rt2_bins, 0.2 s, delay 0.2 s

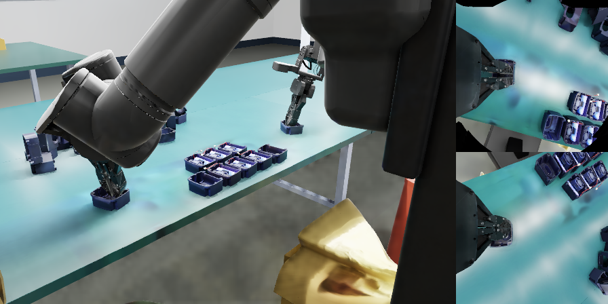R 495 -483 31, 15 26 -95, 86 -51 0, 1. L 480 201 31, 9 -25 -96, -94 -34 0, 12. Camera -305 604 481, 66 -65 -38, -70 -71 0

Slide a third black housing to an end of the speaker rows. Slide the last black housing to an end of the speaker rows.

0 129 146 128 126 128 145 251 129 112 128 129 129 120 229
